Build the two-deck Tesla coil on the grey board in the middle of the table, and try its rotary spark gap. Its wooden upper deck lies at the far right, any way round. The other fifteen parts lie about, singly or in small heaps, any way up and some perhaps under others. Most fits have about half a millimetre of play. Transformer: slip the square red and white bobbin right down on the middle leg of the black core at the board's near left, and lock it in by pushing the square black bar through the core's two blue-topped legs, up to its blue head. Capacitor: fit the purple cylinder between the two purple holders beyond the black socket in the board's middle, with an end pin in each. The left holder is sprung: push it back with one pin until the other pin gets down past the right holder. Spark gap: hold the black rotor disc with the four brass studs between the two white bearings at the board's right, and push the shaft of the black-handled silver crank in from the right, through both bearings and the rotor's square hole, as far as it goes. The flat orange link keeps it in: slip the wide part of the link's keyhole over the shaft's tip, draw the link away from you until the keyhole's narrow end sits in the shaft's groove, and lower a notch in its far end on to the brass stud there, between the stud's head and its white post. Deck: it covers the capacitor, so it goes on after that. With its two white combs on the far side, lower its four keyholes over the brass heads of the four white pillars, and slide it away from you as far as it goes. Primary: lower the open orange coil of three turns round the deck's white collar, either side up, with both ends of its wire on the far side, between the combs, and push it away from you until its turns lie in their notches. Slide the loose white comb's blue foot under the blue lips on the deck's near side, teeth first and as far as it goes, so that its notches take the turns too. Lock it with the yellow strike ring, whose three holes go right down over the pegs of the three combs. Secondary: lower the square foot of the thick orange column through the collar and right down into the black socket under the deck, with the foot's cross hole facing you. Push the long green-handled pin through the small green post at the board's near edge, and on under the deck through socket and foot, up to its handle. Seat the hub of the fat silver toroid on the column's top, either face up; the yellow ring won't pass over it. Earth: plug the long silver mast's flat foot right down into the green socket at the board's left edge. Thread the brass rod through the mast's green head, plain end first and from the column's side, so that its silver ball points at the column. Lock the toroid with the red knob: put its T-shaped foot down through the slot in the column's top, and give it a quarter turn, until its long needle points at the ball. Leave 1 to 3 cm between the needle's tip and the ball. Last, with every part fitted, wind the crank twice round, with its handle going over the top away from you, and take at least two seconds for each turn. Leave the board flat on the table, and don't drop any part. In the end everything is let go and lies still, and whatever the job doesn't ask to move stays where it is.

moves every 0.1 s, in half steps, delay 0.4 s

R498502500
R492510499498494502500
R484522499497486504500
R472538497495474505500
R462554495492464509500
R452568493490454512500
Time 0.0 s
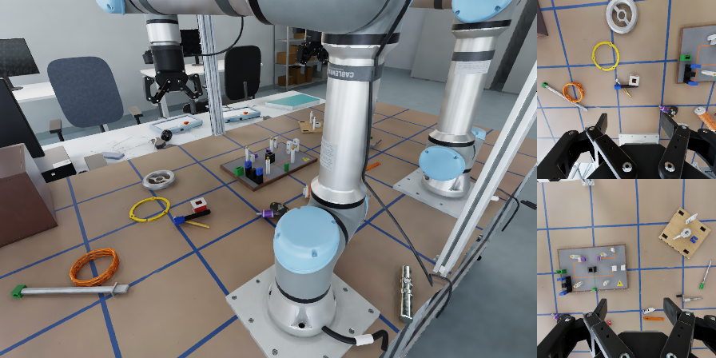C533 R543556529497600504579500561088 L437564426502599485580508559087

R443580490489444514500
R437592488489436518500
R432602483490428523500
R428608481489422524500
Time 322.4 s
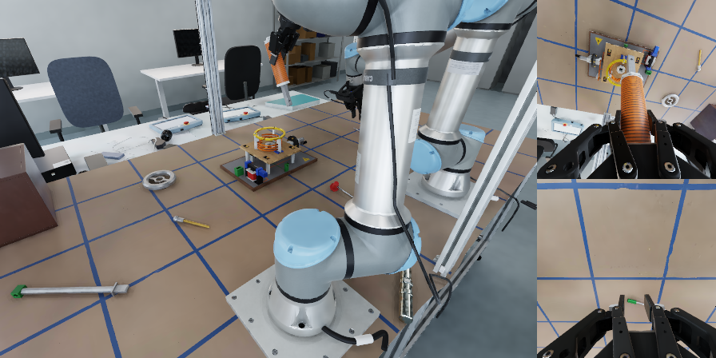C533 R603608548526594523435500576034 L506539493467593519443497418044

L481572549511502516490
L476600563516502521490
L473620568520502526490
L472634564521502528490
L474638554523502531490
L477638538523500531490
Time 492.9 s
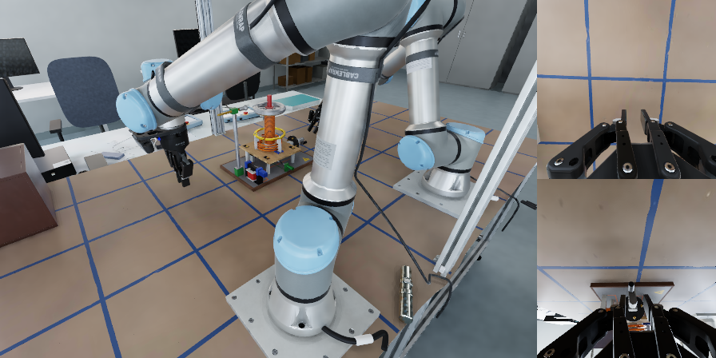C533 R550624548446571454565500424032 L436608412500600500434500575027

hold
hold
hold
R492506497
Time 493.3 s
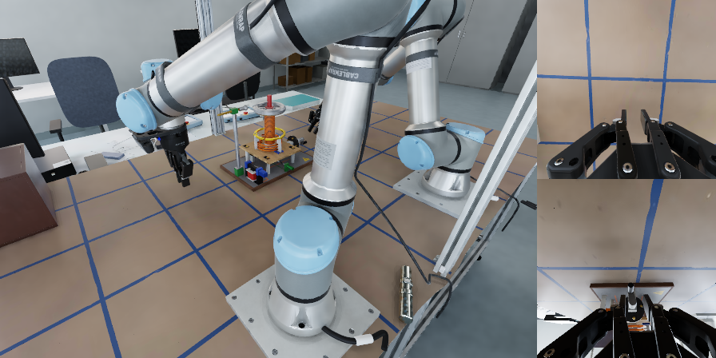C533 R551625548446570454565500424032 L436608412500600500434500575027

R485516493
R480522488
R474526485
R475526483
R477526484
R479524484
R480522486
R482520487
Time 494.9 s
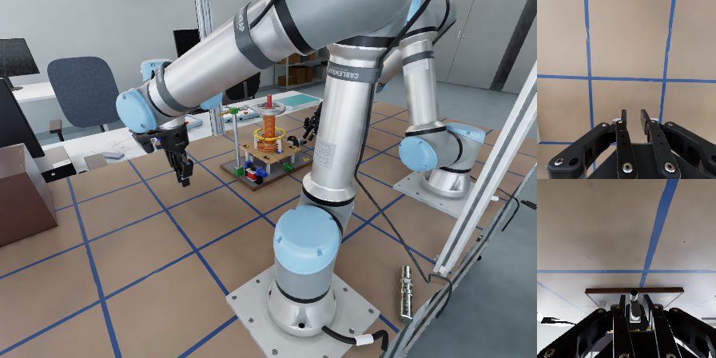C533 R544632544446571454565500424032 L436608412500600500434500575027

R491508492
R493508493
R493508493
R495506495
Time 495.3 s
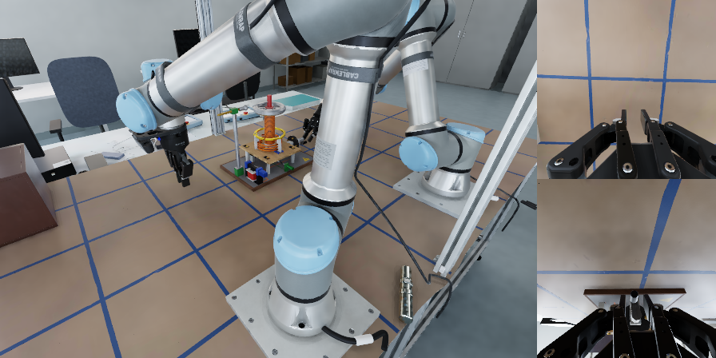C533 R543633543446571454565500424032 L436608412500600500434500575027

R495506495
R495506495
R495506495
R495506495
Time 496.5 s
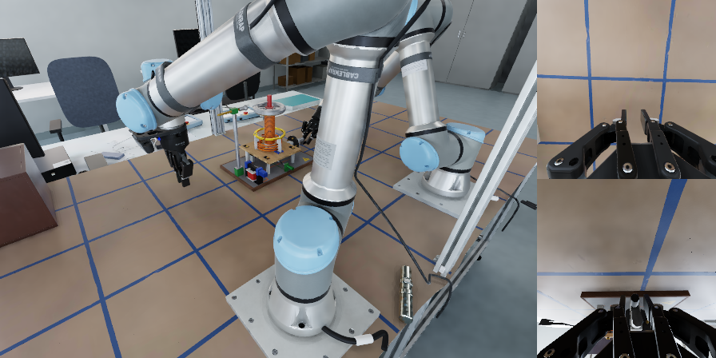C533 R542636541446571454565500424032 L436608412500600500434500575027

hold
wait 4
R500500502500500500469
R500500502500500500469
R500500502500500500469
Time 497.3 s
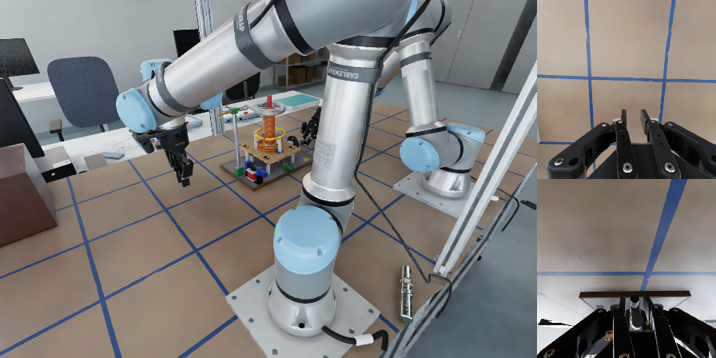C533 R541636541446570454565500424032 L436608412500600500434500575027

hold
R500500502500500500483
R500500502500500500488
R500500502500500500488
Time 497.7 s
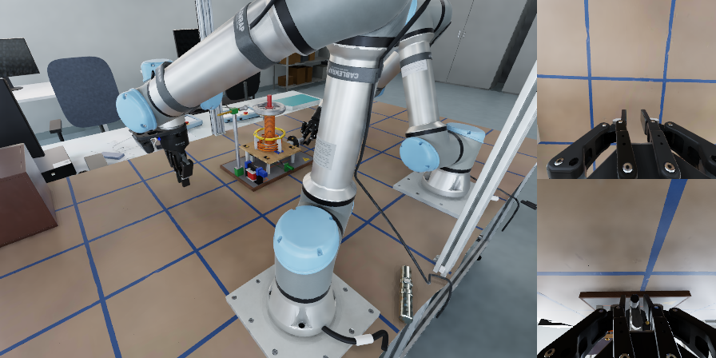C533 R541636541446570454565500424018 L436608412500600500434500575027

R500500500500500500488
hold
R503500496
R505502493
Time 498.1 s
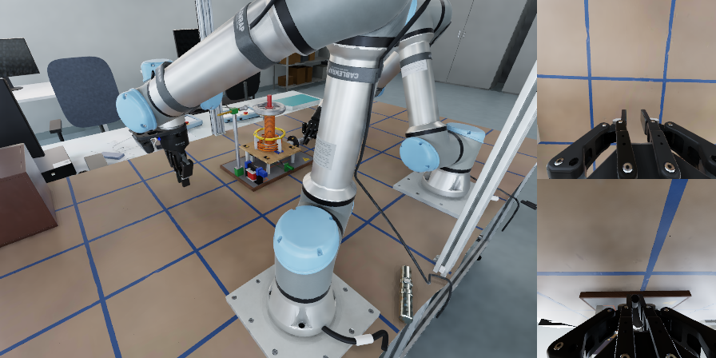C533 R541636541446570454565500424013 L436608412500600500434500575027

R510500488
R515498482
R520492477
R523488474
R523480474
R523474476
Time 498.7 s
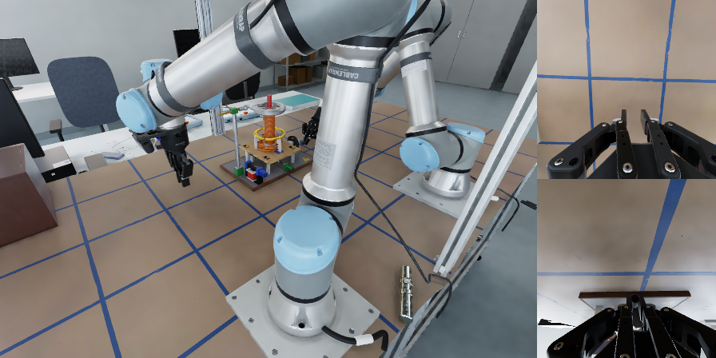C533 R542636540446570454565500424013 L436608412500600500434500575027

R518466479
R515460484
R508456491
R503454496
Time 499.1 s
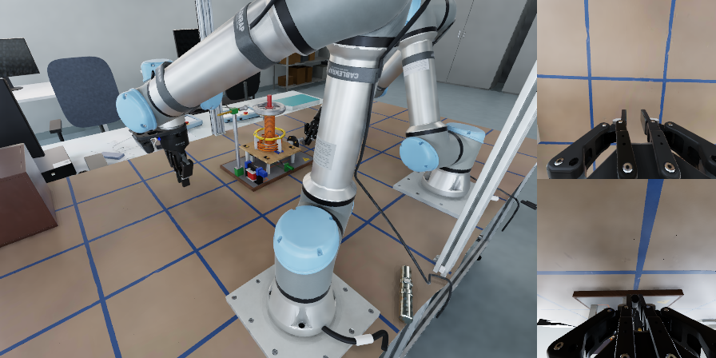C533 R544635537446570454565500424013 L436608412500600500434500575027

R497454504
R492456511
R485460518
R480464523
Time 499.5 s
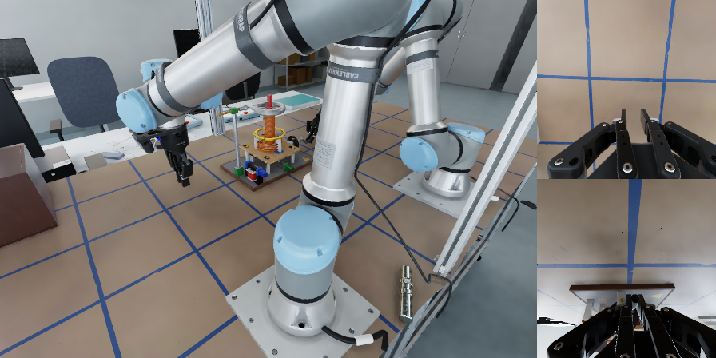C533 R546630535446570453565500424013 L436608412500600500434500575027

R475472528
R472478531
R472490531
R472500531
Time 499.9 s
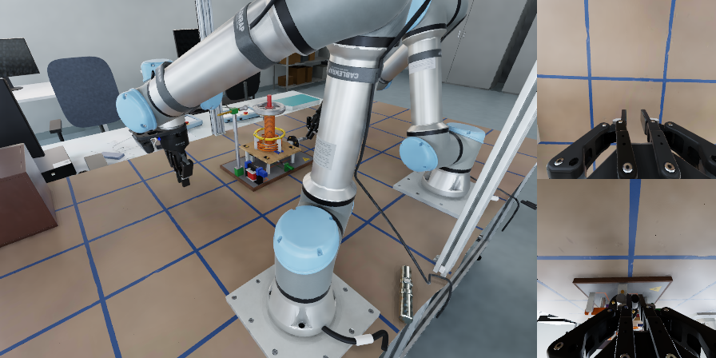C533 R545626537446570453565500424013 L436608412500600500434500575027

R474510530
R475518528
R479526525
R482534521
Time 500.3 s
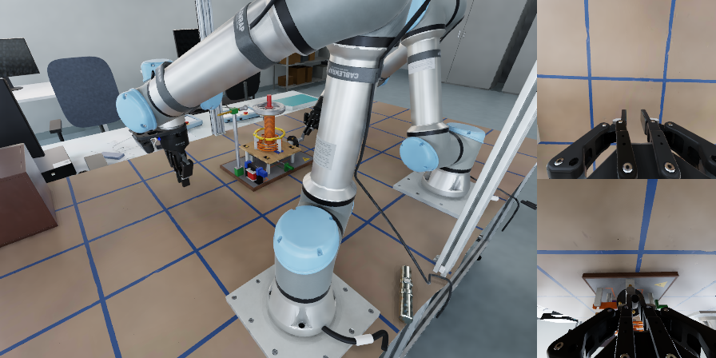C533 R542623540446570454565500424013 L436608412500600500434500575027

R487540514
R492544509
R498546502
R503546494
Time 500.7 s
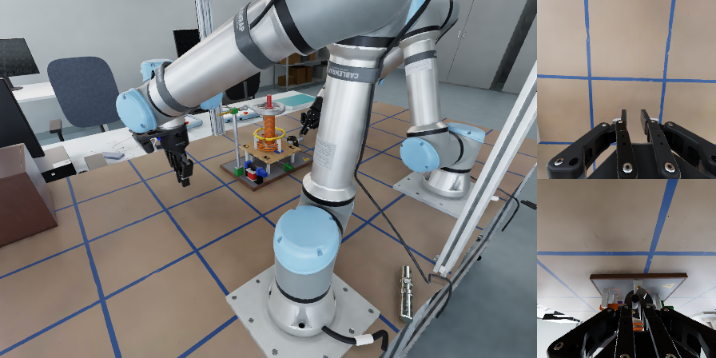C533 R539625544446570454565501424013 L436608412500600500434500575027

R508544487
R514540480
R521534475
R523528472
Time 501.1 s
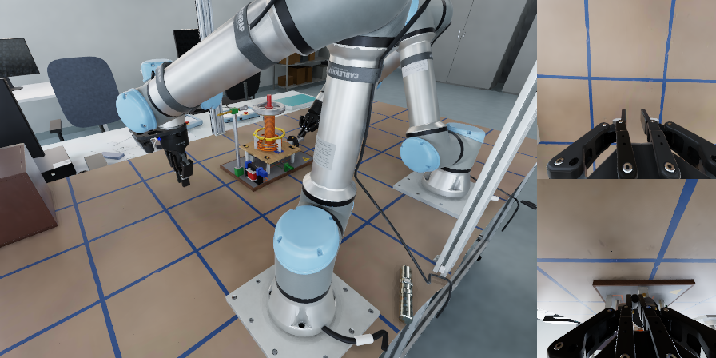C533 R538630545446570454565501424013 L436608412500600500434500575027

R528520469
R528510467
R530498467
R528490467
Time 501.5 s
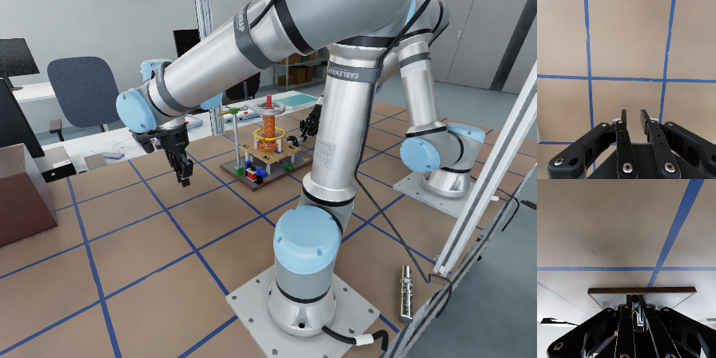C533 R539635543446570454565500424013 L436608412500600500434500575027

R526482468
R523474472
R520468477
R517462483
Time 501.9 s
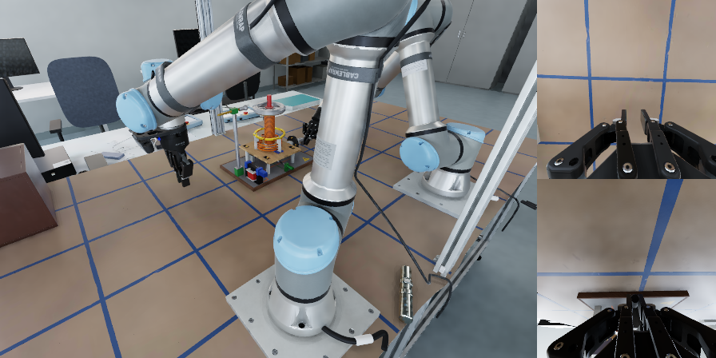C533 R543636539446570454565500424013 L436608412500600500434500575027

R510458490
R505456495
R500456502
R494456509
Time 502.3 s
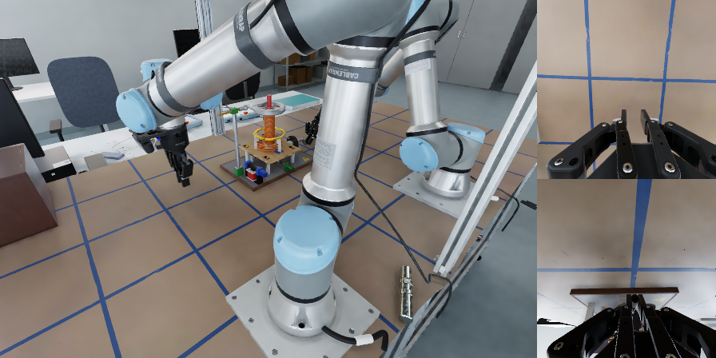C533 R545633536446570454565500424013 L436608412500600500434500575027

R487460516
R482462521
R477470526
R474476530
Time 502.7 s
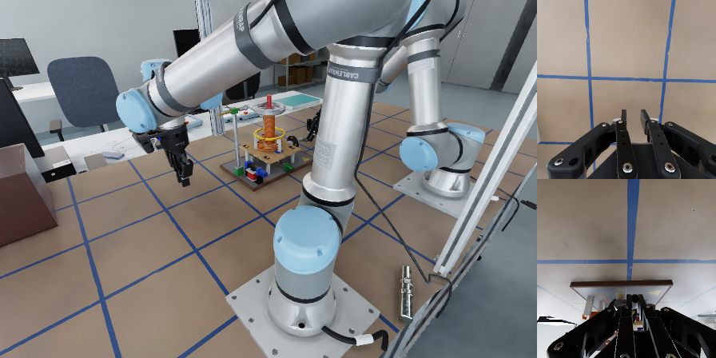C533 R546628536446570453565500424013 L436608412500600500434500575027

R472486531
R472498531
R472508531
R472516529
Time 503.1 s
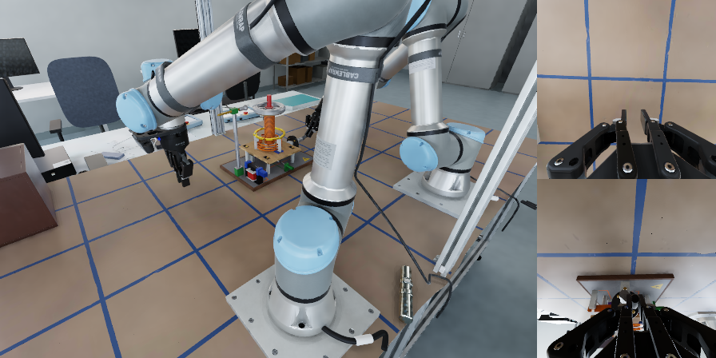C533 R544624538446570454565500424013 L436608412500600500434500575027

R477526524
R480532521
R485538516
R490542510
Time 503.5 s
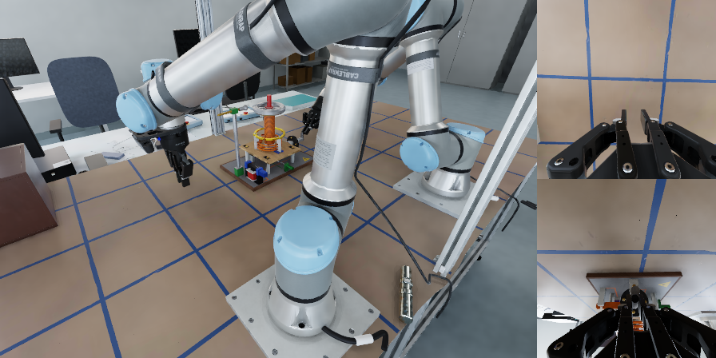C533 R540624542446570454565500424013 L436608412500600500434500575027

R495534505
R500534498
R503532494
R505530493
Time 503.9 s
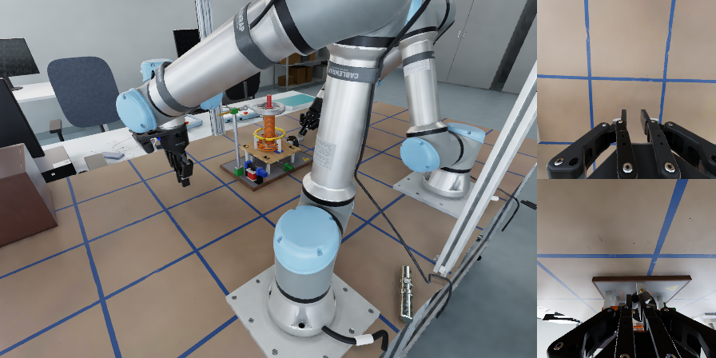C533 R538627545446570454565501424013 L436608412500600500434500575027

R508528489
R508524487
R511522486
R510520488
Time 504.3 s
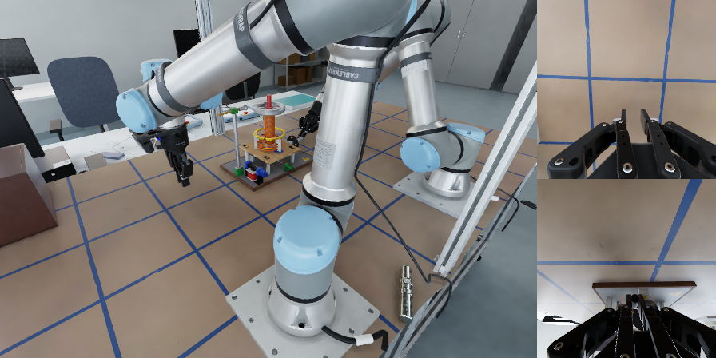C533 R538631545446570454565501424013 L436608412500600500434500575027

R511516486
R511514486
R511510486
R512508488
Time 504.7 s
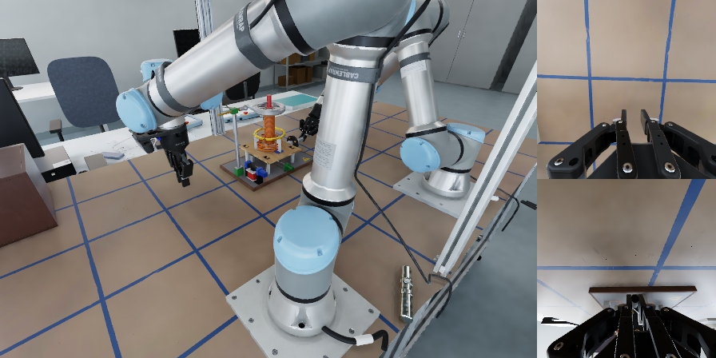C533 R538634544446570454565500424013 L436608412500600500434500575027

R510506488
R510504490
R507502493
R507500493
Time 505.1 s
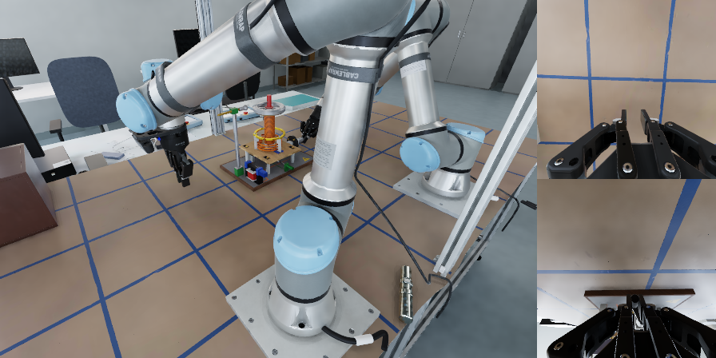C533 R540636542446570454565500424013 L436608412500600500434500575027

R507500493
R507500493
R507500493
R507500493
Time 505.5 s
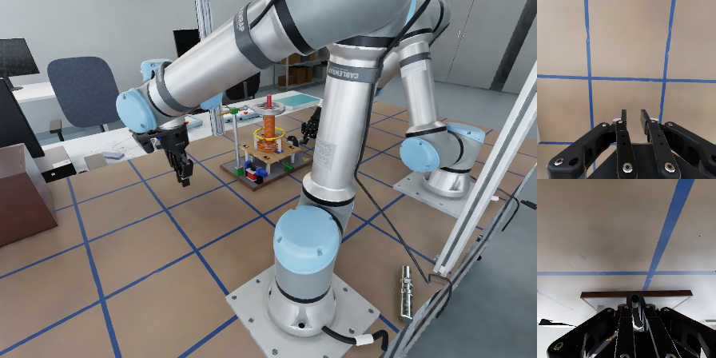C533 R540636541446570454565500424013 L436608412500600500434500575027

R507500493
R507500493
R507500493
R507498493
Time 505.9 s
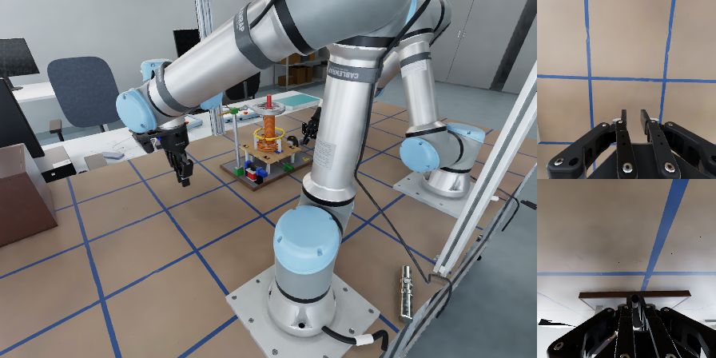C533 R541636541446570454565500424013 L436608412500600500434500575027

R507498493
R507498493
R507498493
R505498495
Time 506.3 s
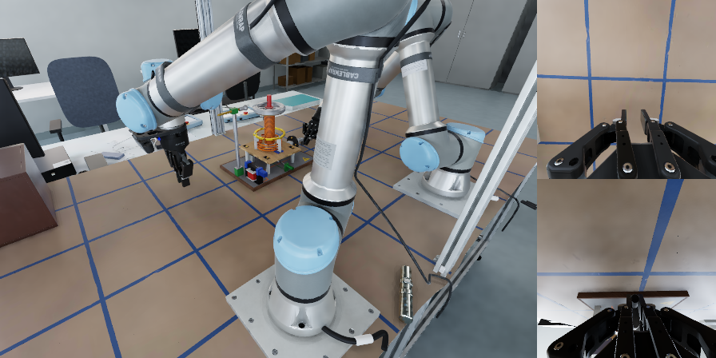C533 R542636540446570454565500424013 L436608412500600500434500575027

R505498497
R503500496
hold
hold
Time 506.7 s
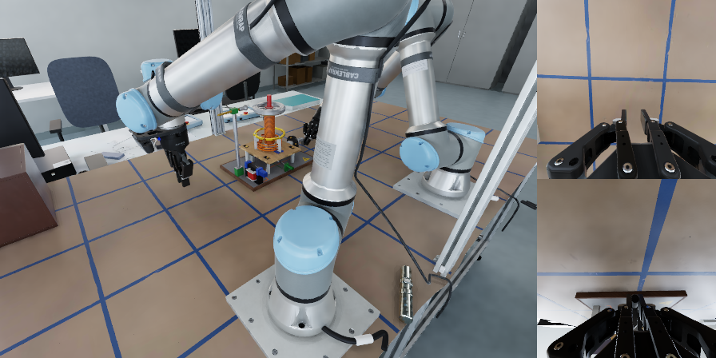C533 R542636539446570454565500424013 L436608412500600500434500575027

hold
R500500500500500500518
R500500500500500500518
R500500500500500500518
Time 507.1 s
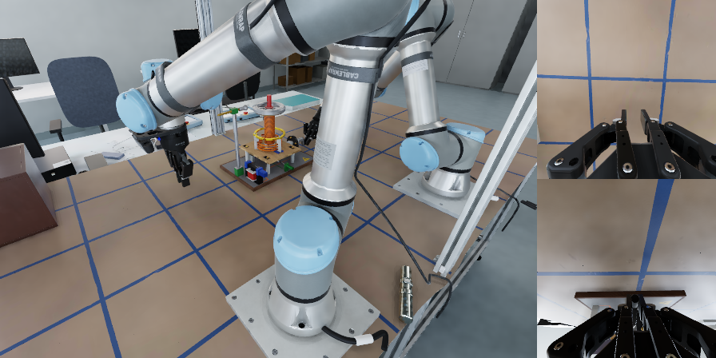C533 R543636539446570454565500424013 L436608412500600500434500575027

R500500500500500500518
R500500502500500500508
hold
hold
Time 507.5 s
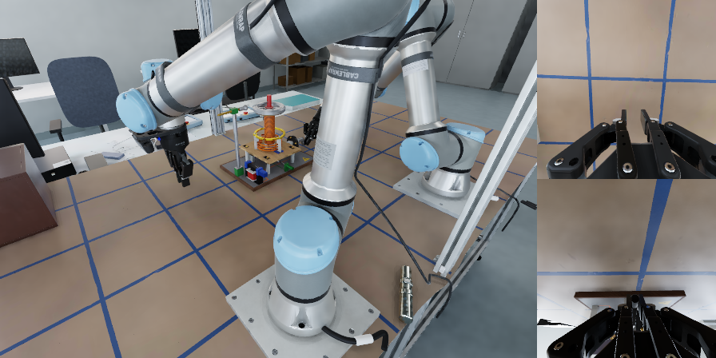C533 R543636539446571454565500424022 L436608412500600500434500575027

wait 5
R506492503
R513482508
R520474514
R519472516
R519466518
R518462515
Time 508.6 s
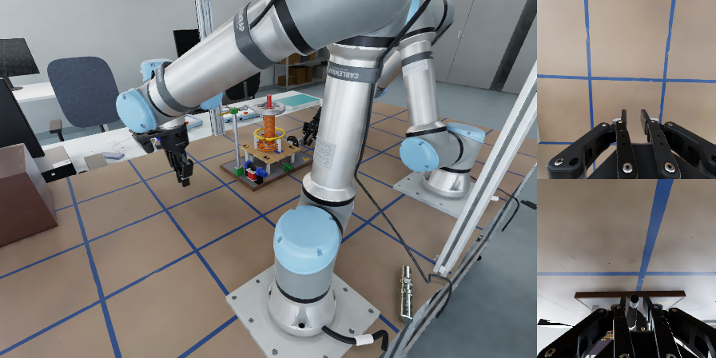C533 R543636539446570454565500424030 L436608412500600500434500575027

R518458515
R516454515
R516452515
R516452515
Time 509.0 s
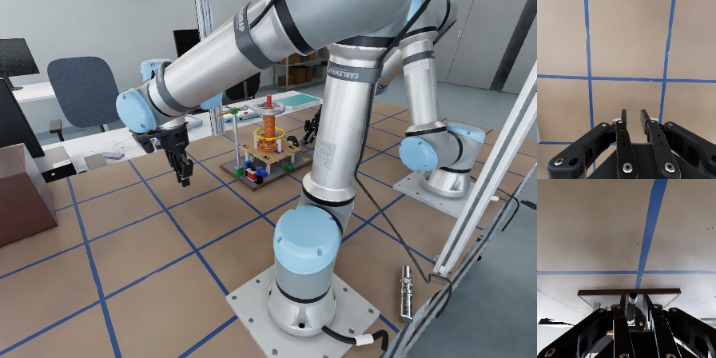C533 R545633541446570454565500424030 L436608412500600500434500575027

R514460511
R511460508
R507458505
R504454503
